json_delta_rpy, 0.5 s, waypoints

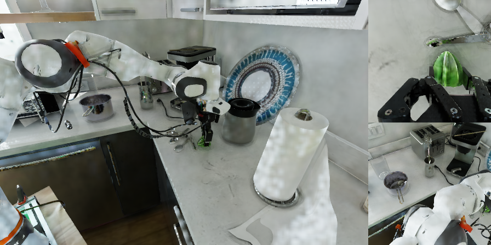R 687 -194 31, 0 -1 -100, 68 74 -1, 48. Camera 147 -557 527, 63 57 -53, 66 -75 -1

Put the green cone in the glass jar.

{"arm": {"position": {"x": -1.1, "y": 3.2, "z": 36.8}, "rotation": {"roll": 0.6, "pitch": -0.3, "yaw": 0.6}, "grip": 0.09}}
